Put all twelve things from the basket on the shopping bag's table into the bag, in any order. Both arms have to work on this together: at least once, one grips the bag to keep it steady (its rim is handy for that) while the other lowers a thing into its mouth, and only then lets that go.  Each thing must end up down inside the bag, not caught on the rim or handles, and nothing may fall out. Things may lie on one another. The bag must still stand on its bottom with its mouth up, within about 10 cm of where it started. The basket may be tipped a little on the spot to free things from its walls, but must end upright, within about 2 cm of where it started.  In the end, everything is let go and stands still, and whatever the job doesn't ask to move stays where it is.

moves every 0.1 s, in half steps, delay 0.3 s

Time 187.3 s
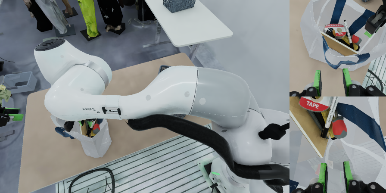C558 R438633301493599488600507500023e559579282 L387610300547580537577483438033e389564160

R568488529495514502513
R563512536488514504511
R562506534490514504511
R561496525490514504508
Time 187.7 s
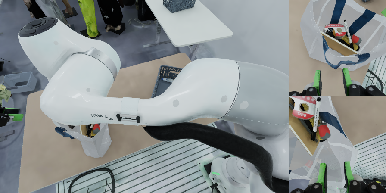C558 R450623306494600495599506492033e568570278 L387610300547580537577483438033e389564160

R564500528491514505507
R537504519494506504500
R536504517494506504509
R546504520492512503509
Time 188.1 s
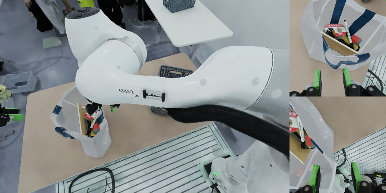C558 R463623314490599488598507480044e579564277 L387610300547580537577483438033e389564160

R569502536490516504508
R543498517494508504500
R534502512494506504510
R543506522492512503510
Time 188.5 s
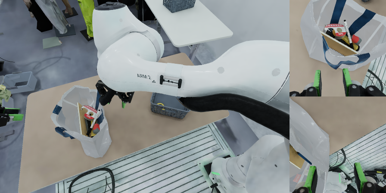C558 R471623318488598484596508474053e585561275 L387610300547580537577483438033e389564160

R569504538490516504508
R542500519494508504500
R535510510492506503509
R546516520490512503509
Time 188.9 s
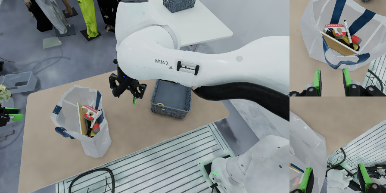C558 R483623325483596480593508464063e592558273 L387610300547580537577483438033e389564160

R567518538490516504508
R562520529491514507506
R552528521490514504506
R555534529490514504506
